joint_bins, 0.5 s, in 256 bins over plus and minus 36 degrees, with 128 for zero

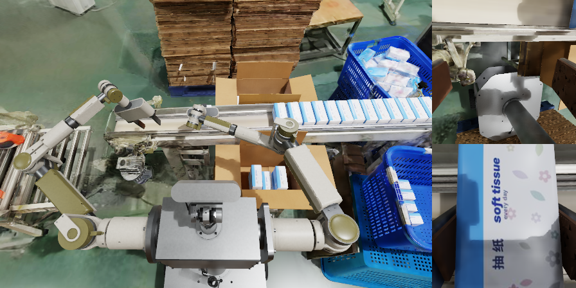R joints -5 109 -47 -123 -79 -112, 658 47 46, 50 -5 -86, 0 -100 6, 55. L joints -13 41 -92 -109 81 -45, 541 309 146, 10 -33 -94, 1 -94 33, 83. Camera -143 -34 1091, 52 2 -86, 1 -100 -2

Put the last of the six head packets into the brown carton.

137 129 128 137 124 126 126 128 128 128 128 128 128 255
